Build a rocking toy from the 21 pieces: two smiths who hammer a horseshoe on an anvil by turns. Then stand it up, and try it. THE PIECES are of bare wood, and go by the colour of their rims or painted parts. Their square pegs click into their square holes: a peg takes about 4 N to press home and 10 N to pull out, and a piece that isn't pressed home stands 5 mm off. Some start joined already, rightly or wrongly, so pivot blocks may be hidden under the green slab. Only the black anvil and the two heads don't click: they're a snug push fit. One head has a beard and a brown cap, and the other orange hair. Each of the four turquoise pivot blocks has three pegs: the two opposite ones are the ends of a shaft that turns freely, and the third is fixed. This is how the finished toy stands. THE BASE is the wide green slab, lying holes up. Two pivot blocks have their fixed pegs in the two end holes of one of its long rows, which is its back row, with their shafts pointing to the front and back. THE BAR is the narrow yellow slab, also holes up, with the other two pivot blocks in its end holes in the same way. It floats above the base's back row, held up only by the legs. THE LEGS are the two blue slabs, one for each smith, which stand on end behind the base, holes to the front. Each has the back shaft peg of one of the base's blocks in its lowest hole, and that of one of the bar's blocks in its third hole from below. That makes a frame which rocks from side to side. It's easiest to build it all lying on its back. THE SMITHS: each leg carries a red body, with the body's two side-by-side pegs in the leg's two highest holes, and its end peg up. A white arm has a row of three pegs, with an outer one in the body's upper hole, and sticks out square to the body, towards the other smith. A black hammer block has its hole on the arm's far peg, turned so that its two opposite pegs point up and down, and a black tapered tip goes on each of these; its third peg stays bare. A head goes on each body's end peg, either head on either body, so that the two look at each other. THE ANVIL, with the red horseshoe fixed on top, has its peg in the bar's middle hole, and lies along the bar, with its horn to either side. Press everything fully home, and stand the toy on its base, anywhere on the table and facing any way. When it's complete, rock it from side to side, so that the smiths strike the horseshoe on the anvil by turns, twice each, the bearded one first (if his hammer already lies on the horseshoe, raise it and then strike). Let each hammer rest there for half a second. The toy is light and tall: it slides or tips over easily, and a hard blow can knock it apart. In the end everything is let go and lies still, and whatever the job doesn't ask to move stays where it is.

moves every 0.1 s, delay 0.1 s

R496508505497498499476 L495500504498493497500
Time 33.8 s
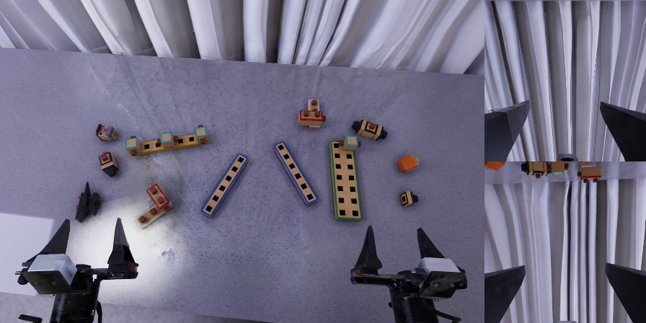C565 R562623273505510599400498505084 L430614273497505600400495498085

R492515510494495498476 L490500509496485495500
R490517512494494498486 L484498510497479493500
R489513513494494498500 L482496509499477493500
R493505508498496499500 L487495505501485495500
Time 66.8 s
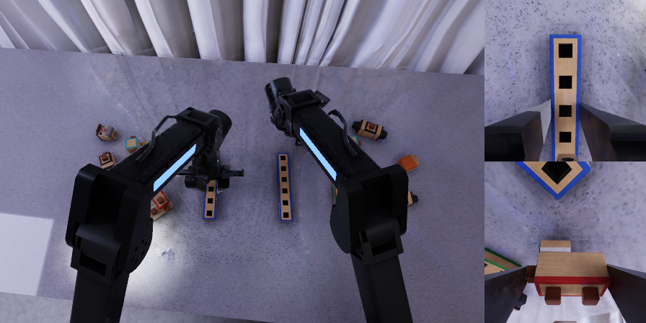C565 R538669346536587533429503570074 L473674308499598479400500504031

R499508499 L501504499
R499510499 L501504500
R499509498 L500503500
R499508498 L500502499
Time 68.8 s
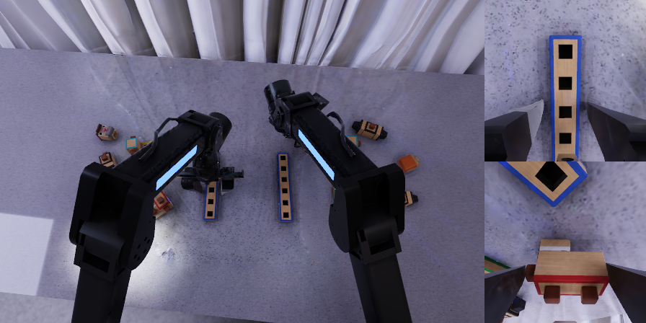C565 R537671346535588533429502570083 L473676308500598478400500503053

hold
hold
R498493497 L500492502
R494485495 L500484503
R490476491 L499475504
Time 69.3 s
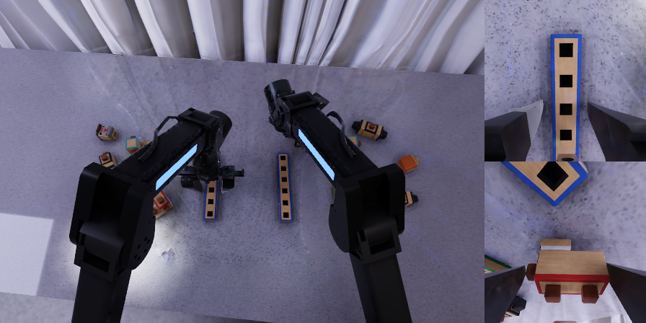C565 R537670345536588531429504570083 L473673308500598478400500504053

R487467490 L498468505
R497468492502498501500 L496467512504494496500
R508474493501497501500 L493470517507488492500
R514477495501496502500 L490472522508483490500
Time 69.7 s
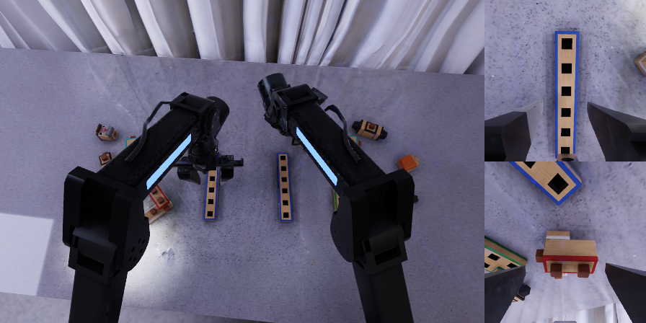C565 R535660342534588533427503569083 L472663312505598481400505498053

R515478495501495503500 L491473524509482489500
R513477494502495503500 L492471524510483489507
R511477494502494502500 L491468524510483488507
R511479493502494502500 L489467524510483488500
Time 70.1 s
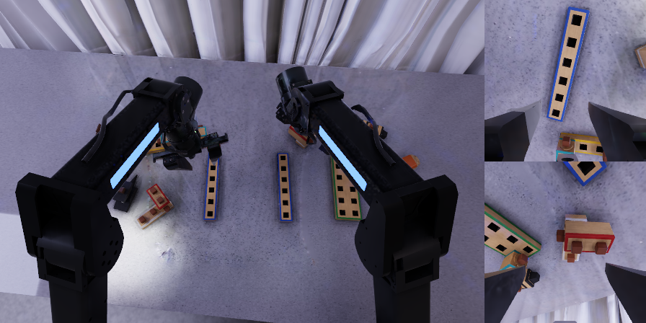C565 R541653339530589535424500565083 L468653320522597494405520478059

R511480492502494502500 L487466523510483488500
R507486495502496502500 L492477515507489493500
R506486495502496501500 L492476514507490493500
R507485492501495501500 L489472516508488491500
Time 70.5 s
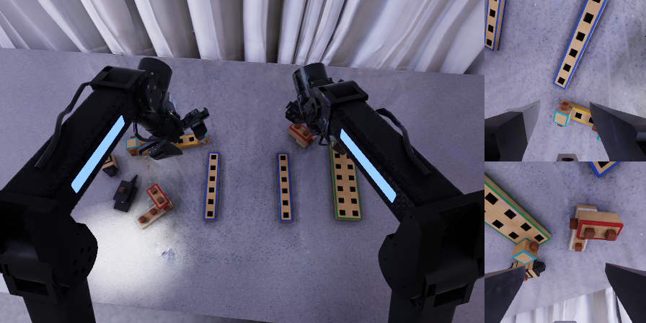C565 R544648336527589537421499561083 L463644325532595506412532465059

R507485495502496502500 L491473515508490492500
R508485495503496502500 L487471515508490492500
R508487492502495502500 L487469514508489491500
R506487493502496501500 L489471513508490491500
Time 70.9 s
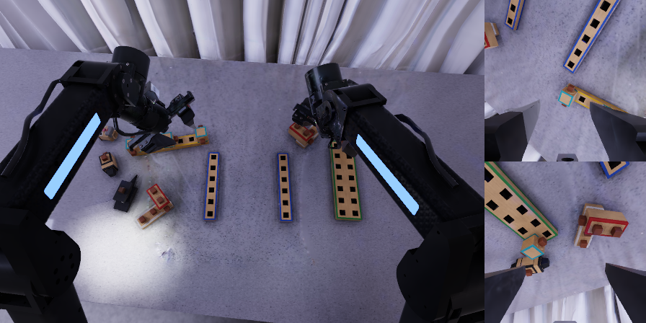C565 R548644332523589538418497557083 L459634330541589518422544456059

R507486493503496501500 L486469513509490492500
R507487491503495501500 L486467512508490491500
R507487492503496501500 L486468511508490491500
R507486493504496501500 L485466511509490491500
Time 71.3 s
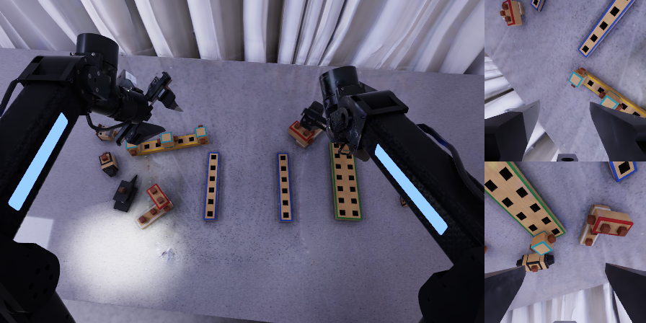C565 R551640328521589541416496554083 L453624334547583531434556450059

R506488491503495501500 L484464510509490490500
R506488491503495501500 L484465509509491491500
R506488491503495501500 L483464507509491491500
R506489490503495501500 L483463505509492491500
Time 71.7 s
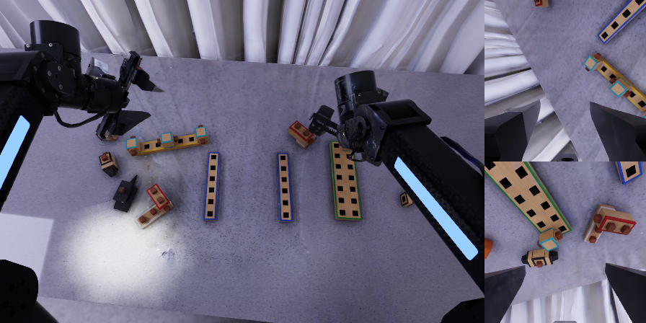C565 R553638324519588542413495550083 L447614336551575541445566448059

R507488490504495501500 L482461505509492491500
R506489490504495501500 L481460504509492491500
R505489490504495501500 L482459502510492490500
R505490490504495501500 L481458501510492490500
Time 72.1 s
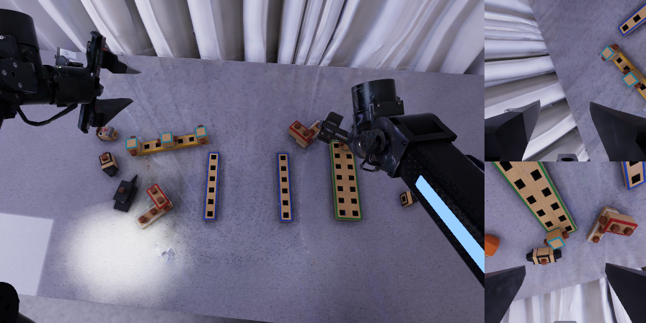C565 R556635319516588545411493545083 L439601337555564554461577449059

R503492495504497501500 L488470502508495494500
R503492495504496500500 L488472500507495494500
R503492491504496500500 L485467497507494492500
R505490488504495500500 L479458496509493491500
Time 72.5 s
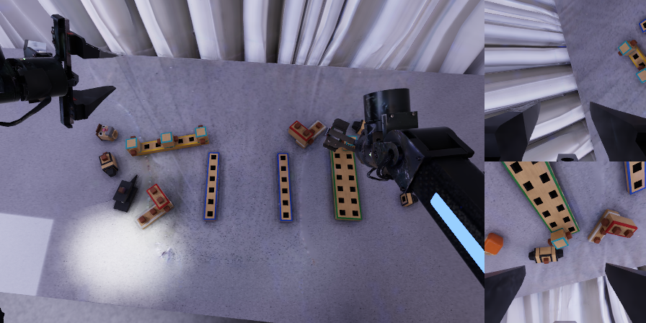C565 R558634315514587548409493541083 L434592336556555562473583451059

R503491494504496501500 L486469498507495494500
R502493494504496501500 L488471497507495494500
R503494491504496500500 L485467494507495492500
R504492489504495500500 L478460492508493491500
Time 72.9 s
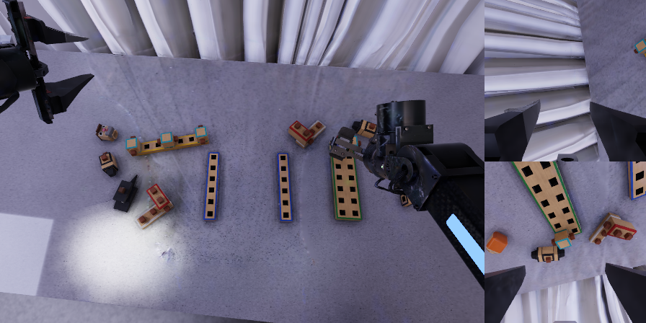C565 R560633311512586550407492537083 L427582334556546569485588454059

R502492494504496500500 L486470495507495494500
R502493492505496500500 L485472496505495492500
R503494487505495500500 L479471495503493489500
R504493489505495500500 L478472495502493490500
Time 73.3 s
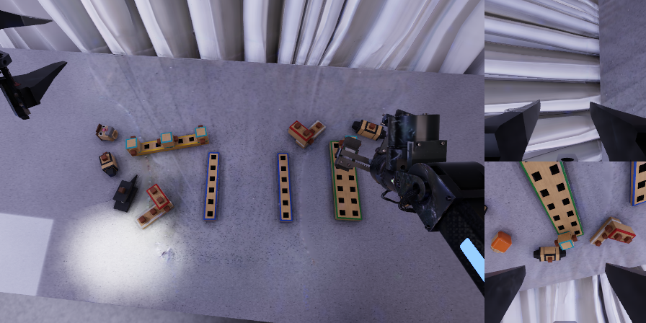C565 R561632306511584552406492533083 L420573333554537575500590456059

R503494487506494499500 L480487503498493489500
R504495483506493499500 L482501510493492487500
R504496482506493499500 L483520517488492488500
R503496485507493499500 L487527519487493491500
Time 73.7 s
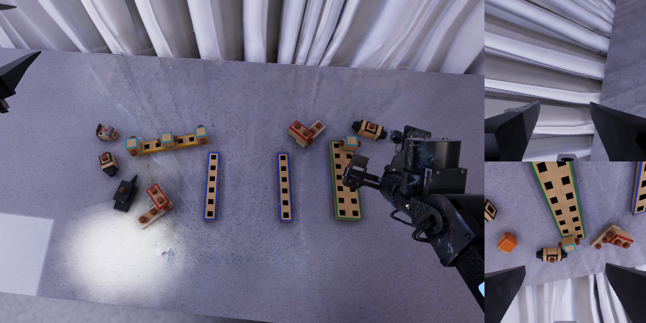C565 R564632299509582556404492526083 L413573335552536578517585449059

R501497489506494499500 L492524516490495494500
R501496490506495499500 L496525514490496496500
R500497490506495499500 L498528515490496498500
R500498489506494498500 L499532516488496498500
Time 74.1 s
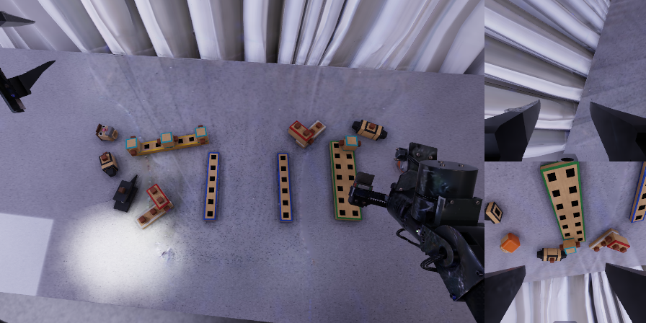C565 R565633293507580560402493521083 L411585341551545574525574438059

R500497494505495499500 L498521510492497499500
R500497494505496499500 L499521508493497499500
R500498492506495499500 L501525510492498500500
R500499489507495498500 L502534513489498500500
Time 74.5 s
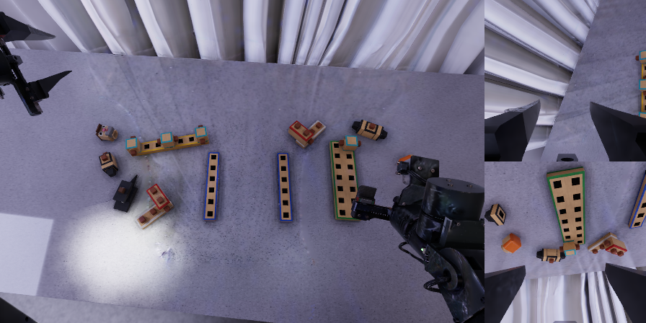C565 R565634289506578563401494516083 L411595345549553569528566430059

R499497494506496499500 L501525508492498500500
R499498495505496499500 L502523506493498500500
R499499493506495498500 L502526507492498501500
R499501490506494498500 L505537508489499501500
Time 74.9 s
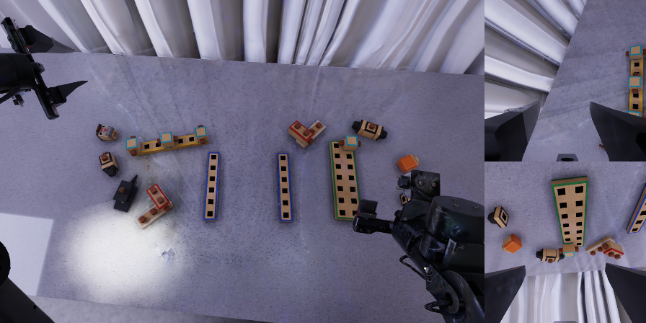C565 R565636284505576565401496512083 L413606347549561563529557423059

R498498495506496499500 L503526505492499501500
R498499496506496499500 L504523503492499501500
R498500494506495498500 L504527504492499502500
R498502492506495498500 L507537504489499502500
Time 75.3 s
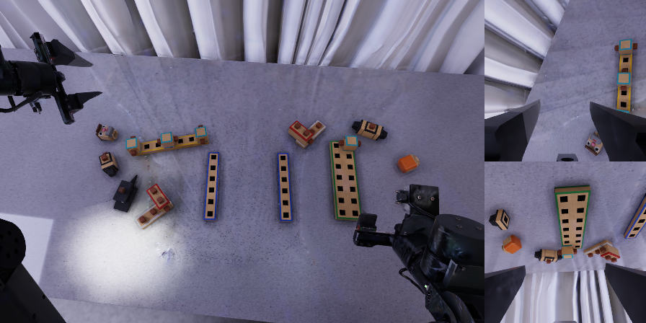C565 R565638281504573568400498508083 L415617349548568555529547417059

R498499496506496498500 L504527503492499502500
R498499497506496498500 L505524501492499502500
R498500496506495498500 L505528500491500503500
R498503493506495498500 L508538499488500503500
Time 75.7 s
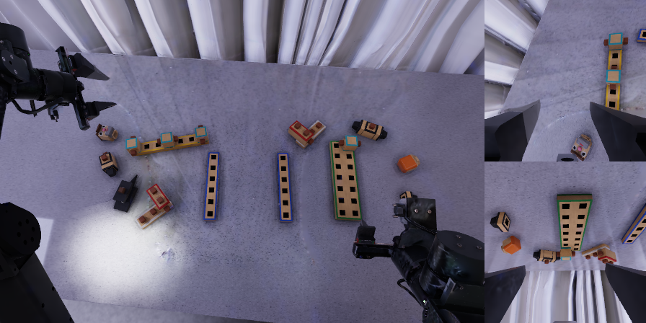C565 R565640278504571570400501504083 L418627349548574547527539412059

R498499497506496498500 L505527499491500502500
R498496501505497499500 L505524498492500503500
R498493504504498500500 L505528497491500504500
R498494503504498500500 L508538495488501504500
